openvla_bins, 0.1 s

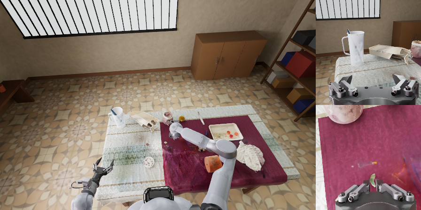R 144 296 1318, 6 42 90, 99 8 -10, 13. L -350 375 1023, 17 -48 86, 99 9 -14, 90. Camera 1193, -2 -68 -73

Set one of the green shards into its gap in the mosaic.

125 129 123 128 130 129 29 128 128 128 128 128 128 255
